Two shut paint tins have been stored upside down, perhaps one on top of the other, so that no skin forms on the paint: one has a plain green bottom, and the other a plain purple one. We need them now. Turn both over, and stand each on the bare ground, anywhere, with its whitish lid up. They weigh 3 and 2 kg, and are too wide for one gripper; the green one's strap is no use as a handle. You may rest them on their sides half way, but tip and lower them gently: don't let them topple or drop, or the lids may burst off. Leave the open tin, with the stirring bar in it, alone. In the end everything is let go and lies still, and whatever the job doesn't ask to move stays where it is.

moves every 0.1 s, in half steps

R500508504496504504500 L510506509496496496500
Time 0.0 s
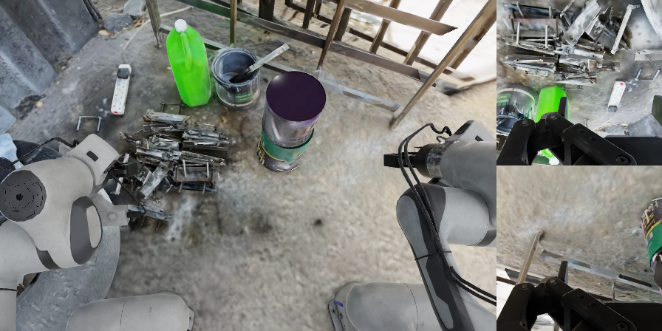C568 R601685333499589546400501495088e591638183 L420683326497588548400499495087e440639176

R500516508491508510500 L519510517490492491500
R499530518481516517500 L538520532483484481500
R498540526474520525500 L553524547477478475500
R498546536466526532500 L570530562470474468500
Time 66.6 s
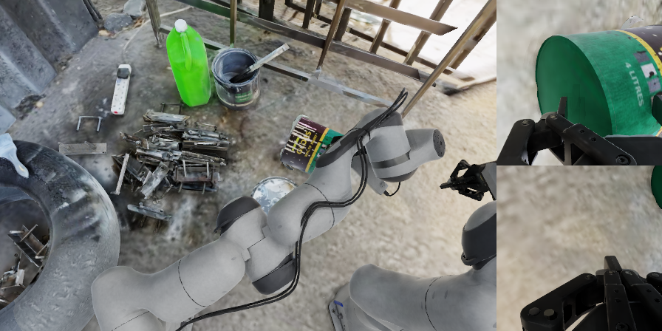C568 R652733329449586507452465580000e607615259 L574744359451583527428444541087e507677278

hold
hold
hold
hold
hold
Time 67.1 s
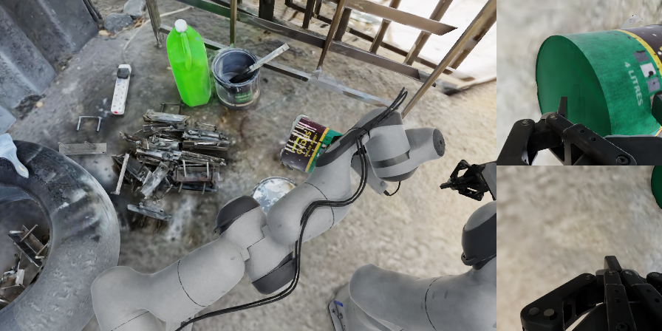C568 R652733329449586507452465580000e607615259 L574743359452583527428445542087e507677278

hold
hold
hold
hold
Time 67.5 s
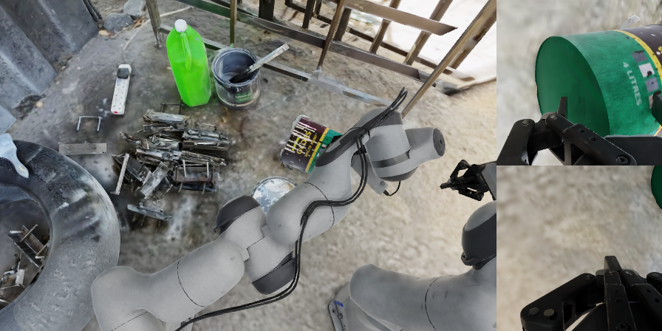C568 R652733329449586507452465580000e607615259 L574743359452583527428445542087e507676278

hold
R500500502500500500540 L502480496500500498500
R500500502500500500540 L504458494500498496500
R500500502500500500540 L495420486498496492500
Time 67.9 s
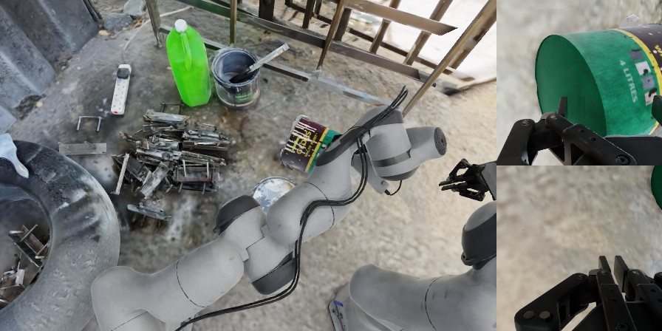C568 R652733329449586507451465580017e607615259 L575740359453584527428445542087e506673277

R500500502500500500540 L481390477497494486500
R481498509498498496540 L450378467493490482500
R481498509498498496540 L444404467493488482500
R465494516498496492540 L415408455489484477500
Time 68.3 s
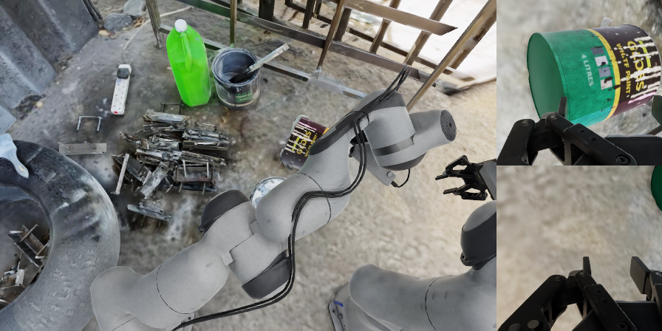C568 R650733331449586505450465579050e606614259 L572723358459587527423452542087e499656275

R434490528497494486540 L383426445488480473500
R403484540495492478534 L357428437486478467500
R371478552492488471525 L322446427482476467500
R350474557492486467517 L287486411476476472500
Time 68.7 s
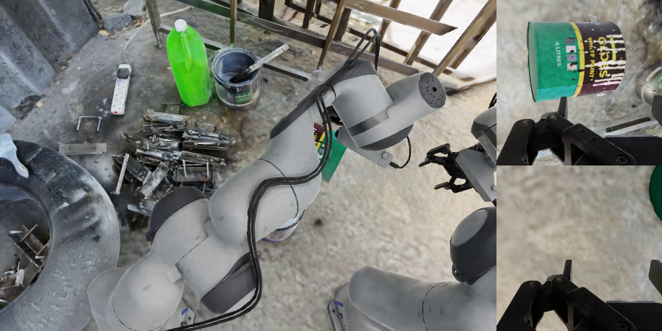C568 R637732338457590499442473577084e600613256 L563695359480594527411471536087e480632268

R342472559492486465508 L260546395471476478500
R344474557494486466500 L248598385465478484500
R350476555494486466500 L245632378463480486500
R354480555494486466500 L247640381461482484500
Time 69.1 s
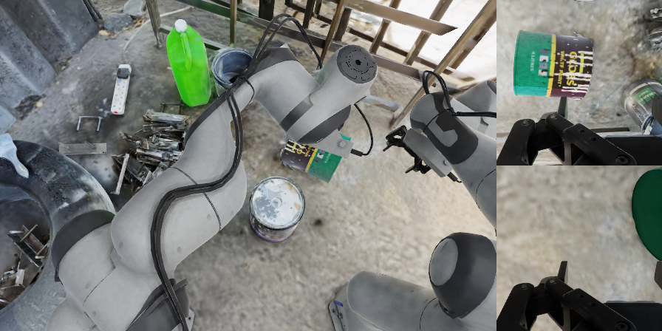C568 R612728348474596492431488572088e592612252 L536686354495598521405489529087e455615254

R356484557492486465500 L258622387465482480500
R358484564492486465500 L278586400470482472500
R357484572492484465500 L304532424480480461500
R357486580490484467500 L325482445487480453500
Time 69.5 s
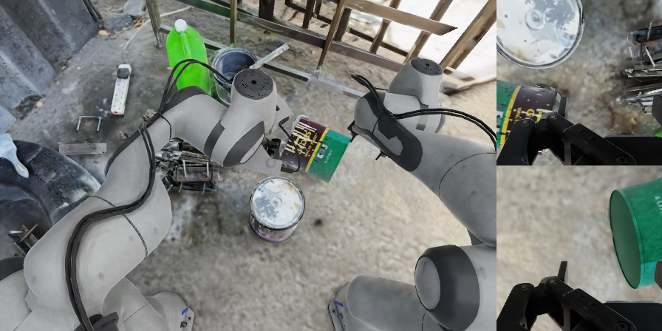C568 R589725357495599488424504565088e588612254 L502700340502600506403501522087e434612239

R357490582486486467500 L334460458491478449500
R357494582484486469500 L338454462493478447500e383534377
R355498583482486469500 L342460466493478445500e401542382
R355502585482486467500 L342466468491478445500
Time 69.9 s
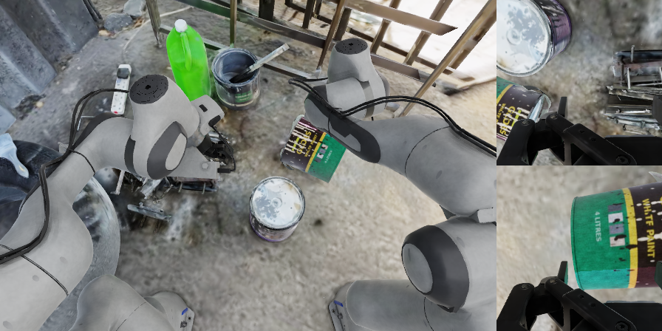C568 R567723366514598486420520557088e585615267 L475698334523597503403523513087e417616222

R365508582482488469500 L353472471491478447500
R373514579482488471500 L365474474491478451500
R396518568483492475500 L393478482491482457500
R414520559483494479500 L411480489492484461500
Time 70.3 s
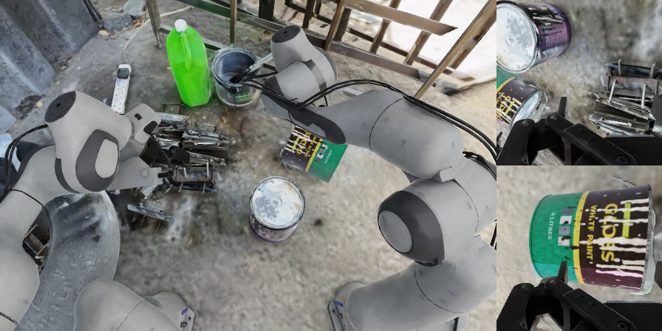C568 R548723375530594483420534549088e580623284 L455698329542591502409542503087e409622210

R439518546487498483500 L436480498494488470500
R458516536489500487500 L452478505493488476500
R477510523490500491500 L469474510495490482500
R489506513492502496500 L479472515497492486500
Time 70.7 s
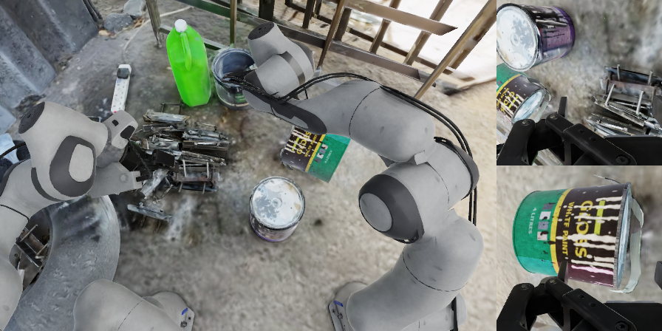C568 R541726380535592481421540546088e576630293 L449699327550587502413550500087e406624207

R498502506492502496500 L483472515497494490500
R500500502494502496500 L485472517497494490500
R500500498494502496500 L483472517497494490500
R498502496494502498500 L483470517499494490500
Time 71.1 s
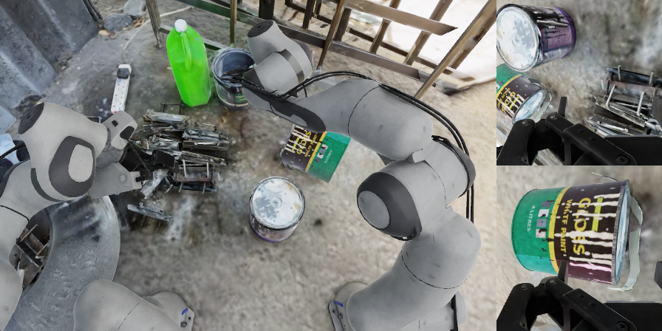C568 R541725381535592481421540546088e576631294 L450700326550587502413550500087e406624207

R498502496494502498500 L483470519498494492500
R498504496494502498500 L483470519498494492500
R500504496494502498500 L483470519496494492500
R500504496494502498500 L483470519496494492500
R500504496494502498500 L483470519496494492500
R498504496494502498500 L483470519498494492500
R500504496492502498500 L483470519498494492500
R498504496494502498500 L483472519498494492500
R498504498 L483472519498494494500
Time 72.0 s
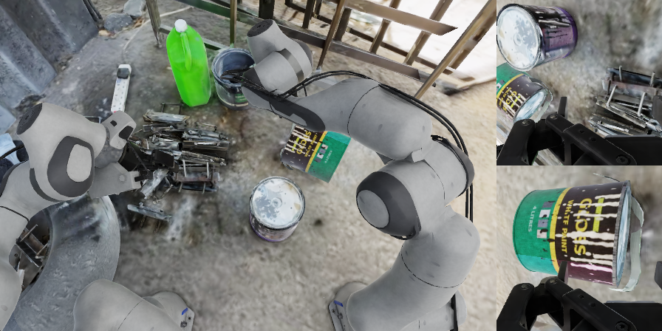C568 R541725381536591480421541546088e576631295 L450699326551586502414551499087e406624207

R498502498 L483472519498496494500
R498502496 L483472519498496494500
R498502496 L483472519498496494500
R498502496 L483472519498496494500
R498502496 L483472519498496494500
R498502496 L485472519498496494500
L485476517
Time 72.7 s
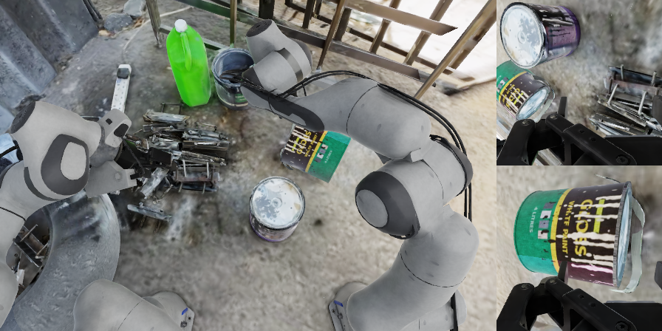C568 R541725381536591479422542546088e575632295 L448697327553585502415553498087e406624207

L489484515
L495492512
L497496510
L497496510
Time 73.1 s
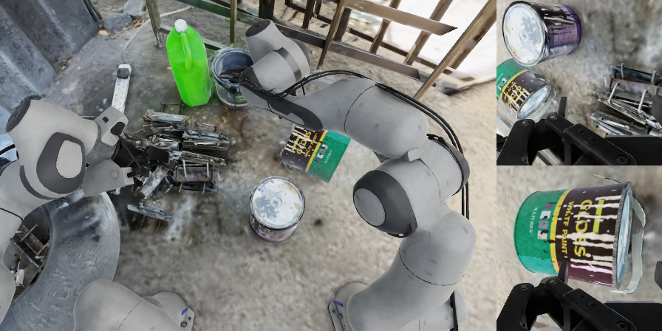C568 R541726381537590478422543546088e575632296 L448696327554584502416554497087e406624207

L497496510
L497496510
L497496510
R506520492 L497496510
R517544487498498502500 L497496510
R525568479 L498496508
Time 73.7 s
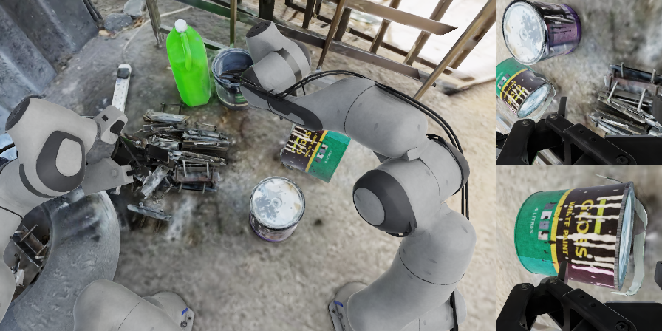C568 R542728380537590477422544546088e575632296 L447696328554584502416554497087e406624208

R532588476500496502500 L500498504
R534578476502496504500
R535560478504496504500
R533538480504496504500
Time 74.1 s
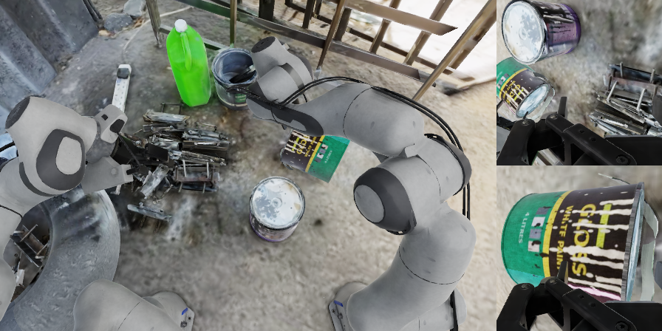C568 R546739378537589476422545544088e576633297 L447696329553585502416553497087e406624208

R533524482506496504500
R529512484506496502500
R529504484506496502500
R529498486506496502500
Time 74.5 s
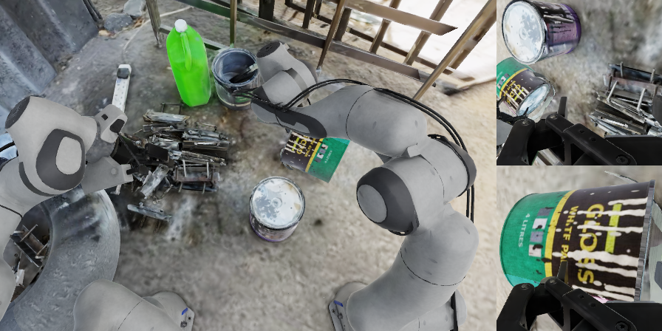C568 R549741376537589475423545545088e577632296 L447696329553584502416553497087e406624208

R531498486504496500500
R539496478504496502500
R546496471504494504500
R546492467509494513500
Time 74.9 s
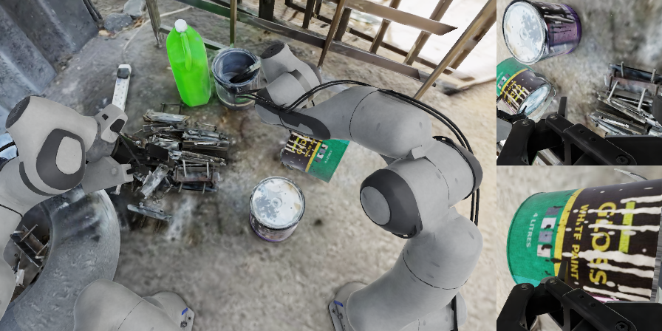C568 R552741375537590476423544546088e578630294 L448696329554584502416554497087e406624208

R546486463511492517500
R555480455515494521500
R563472450515494521500
R573468444517494523500
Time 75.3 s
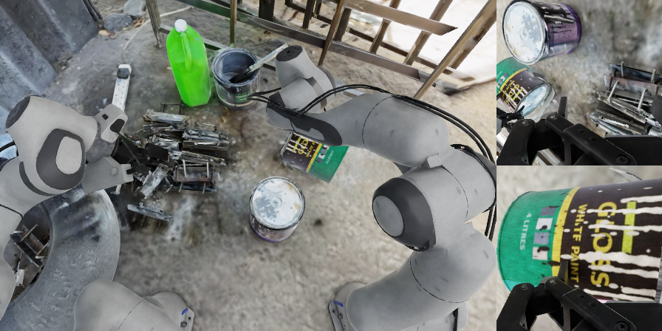C568 R553740374526595482418531548088e581624287 L448696329554584502416554497087e406624208

R580466439519494523500
R584470437519494523500
R586474435519496523500
R588480433521496523500
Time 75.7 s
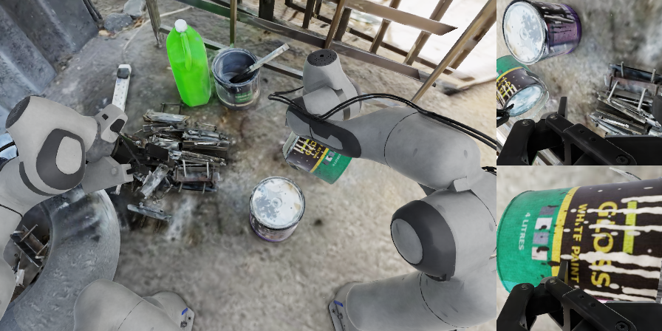C568 R558736371511599491414514549088e585618274 L448696329554584502416554497087e406624208

R590488433521496523500
R590494431521496523500
R590500431521496523500
R588506431521496525500
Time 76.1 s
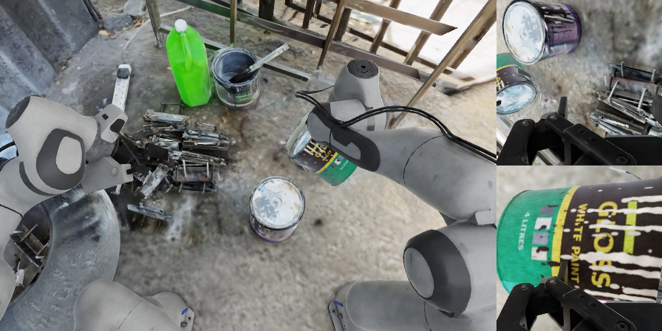C568 R565731368495600501414496550088e586613261 L448696329554584502416554497087e406624208

R584512431521496523500
R582518433521496523500
R578524435519496521500
R576528436515496517500
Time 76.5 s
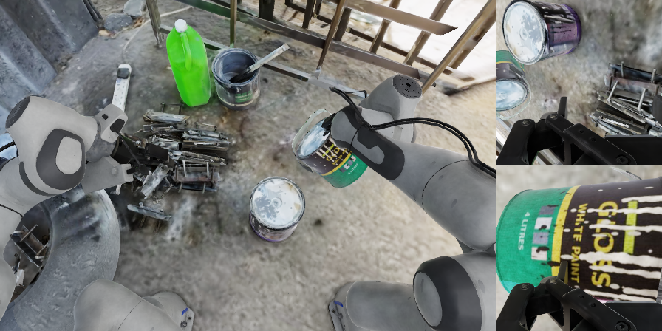C568 R573728363480597510416477549088e587612250 L448696329554584502416554497087e406624208

R572532436511496511500
R572536436508496506500
R570538438506498504500
R568542440506498502500
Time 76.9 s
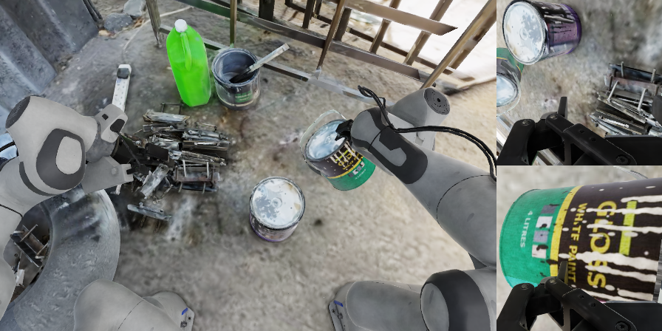C568 R581728359473595514417469547088e588611244 L448696329554584502416554497087e406624208

R566544440
R564550442502496498500
R562548442502496498500
R555548445
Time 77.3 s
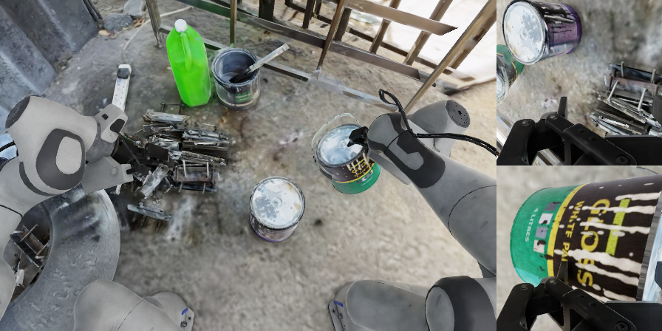C568 R590729354471594516418467547088e589611241 L448696329554584502416554497087e406624208

R551550447502494500500
R545550449
R539548452500494500500
R533546456500494500500
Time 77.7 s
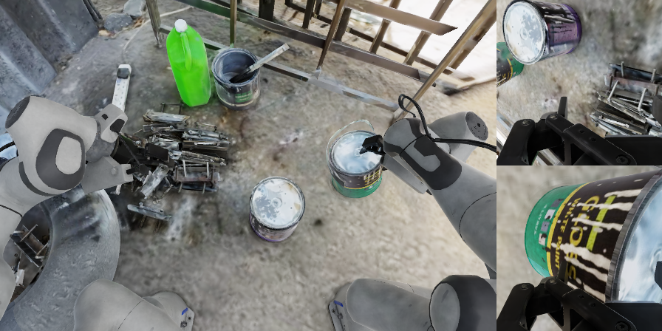C568 R600732350469594517418465546088e591612240 L448696329554584502416554497087e406624208

R524546461500494502500
R516546465500494502500
R510544471500492502500
R508546472500494502500
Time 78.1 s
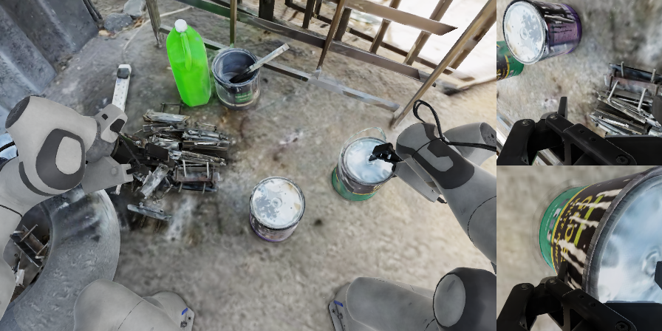C568 R607736345468593517419464546088e592612241 L448696329554584502416554497087e406624208

R506548474500494502500
R512544471
R516540469
R514532471500498496500
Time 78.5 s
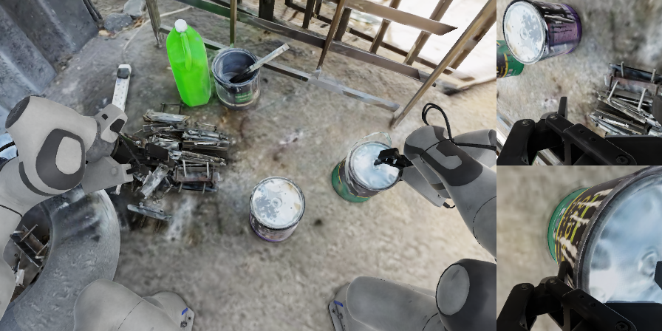C568 R611739343466593517419462546088e593611242 L448696329554584502416554497087e406624208

R524530463
R530516460
R535502458
R545468453
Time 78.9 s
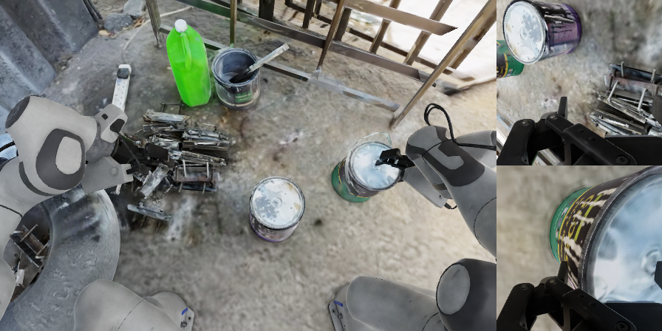C568 R612739343466593517420462546088e593612241 L448696329554584502416554497087e406624208

R549436449498498494500
R549406451500498494500
R549388455
R536418462500500494500
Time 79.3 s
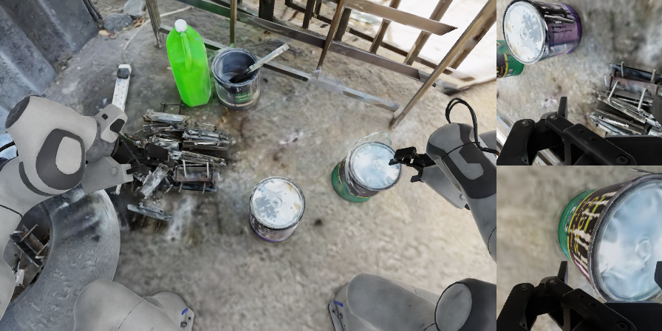C568 R618726339465592517419461545088e591612234 L448696329554584502416554497087e406624208

R524456467498500494500
R514494473496500494500
R509514477494500494500
R500500500500500500500
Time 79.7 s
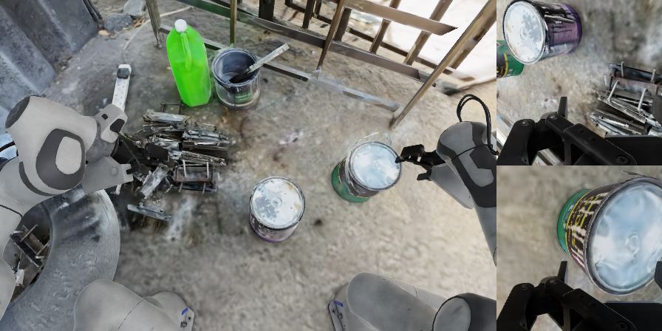C568 R619722338465592518419461544088e589613230 L448696329554584502416554497087e406624208

hold
hold
hold
R500504496
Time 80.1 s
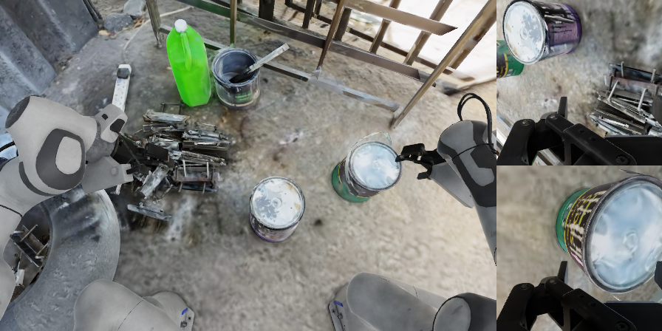C568 R619721339465592518419460544088e589613230 L448696329554584502416554497087e406624208

R500506496
R500506496
R500504496
R500504496
R500504496
R500504496
R500504496
R500504496
R500502496
R500502496
R500502496
R500502496
R500502496
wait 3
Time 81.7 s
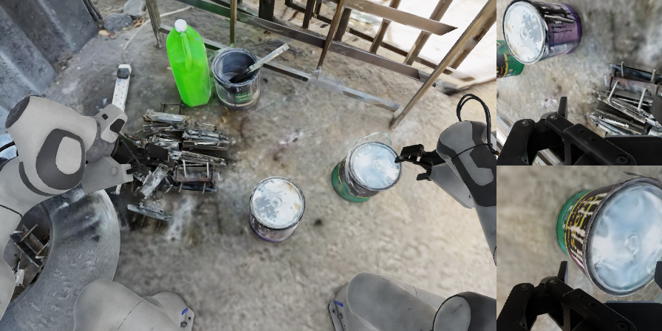C568 R619722338465592518420460544088e589613230 L448696329554584502416554497087e406624208

hold
hold
hold
hold
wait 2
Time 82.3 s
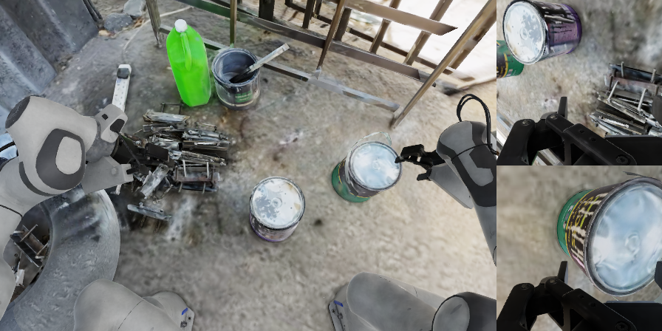C568 R619722338465592518420461544088e589613230 L448696329554584502416554497087e406624208

hold
hold
hold
hold
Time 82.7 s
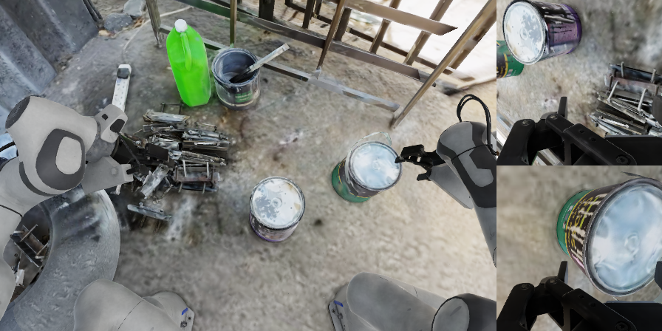C568 R619721338465592518420461544088e589613230 L448696329554584502416554497087e406624208

hold
hold
hold
hold
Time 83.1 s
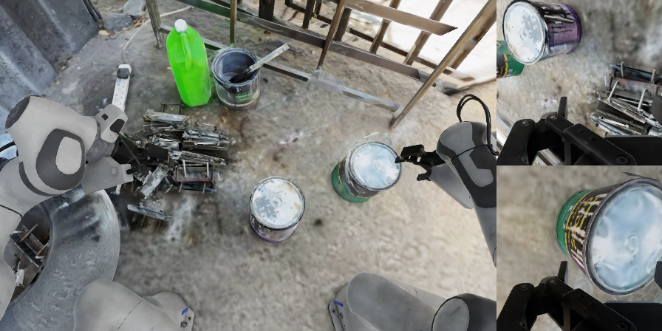C568 R619721338465592518420461544088e589613230 L448696329554584502416554497087e406624208

done
